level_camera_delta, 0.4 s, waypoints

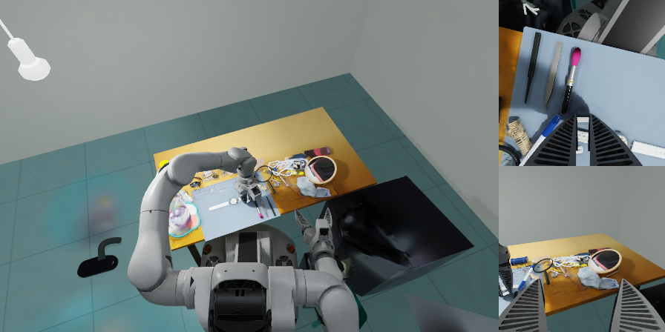R 237 1094 536, 0 39 92, 100 1 0, 119. L -31 1268 681, 1 100 0, -84 0 -55, 18. Camera 1287, -1 82 57, 100 2 0

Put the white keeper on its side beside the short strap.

L500494500500500500512
